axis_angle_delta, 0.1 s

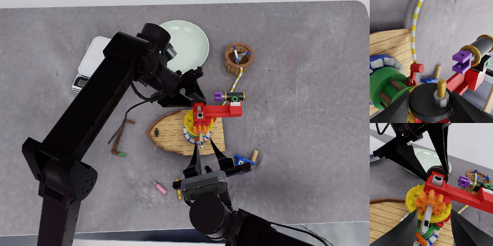R 289 -33 158, 95 14 -28, 21 -94 25, 33. L 411 -17 135, -19 -71 -68, 5 -69 72, 40. Camera 148 13 748, 32 0 -95, 0 -100 0

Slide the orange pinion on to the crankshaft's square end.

right position: -0.8 -1.6 1.1; rotation: -0.57 0.16 0.81 20.3; gripper: 3.1
left position: 0.0 0.0 0.0; gripper: 0.0
